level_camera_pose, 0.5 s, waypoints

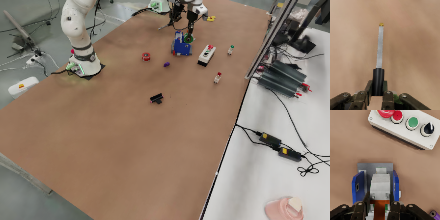R 221 708 1216, 1 100 0, -5 0 -100, 35. L 105 801 1530, -41 84 -36, -65 0 76, 20. Camera 863, 5 80 60, 100 -6 0
R555677554501600500495500400035 L526700633459584464435500576020

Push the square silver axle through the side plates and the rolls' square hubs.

R555677554501600500495500400000 L526696635460584464434501575000
